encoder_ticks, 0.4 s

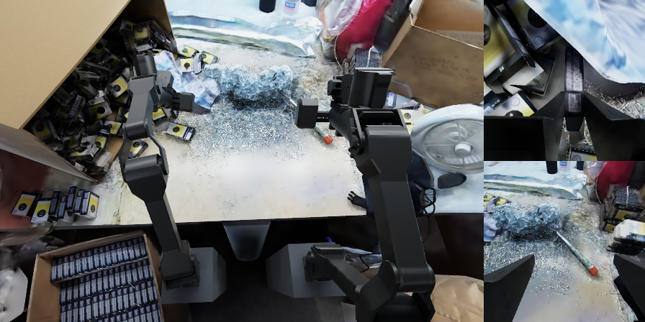R joints -2 69 74 -44 0 1, 349 -196 279, 77 -3 -63, -5 -100 -1, 85. L joints 11 131 107 -37 11 18, 554 249 55, 51 -10 -85, -19 -98 0, 17. Camera -15 33 770, 42 -2 -91, -4 -100 1
2025,2832,2892,1542,2052,2056,85,2168,3533,3266,1629,2176,2258,17

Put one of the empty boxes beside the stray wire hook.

1984,2824,2912,1519,2054,2056,85,2178,3478,3209,1639,2150,2218,15
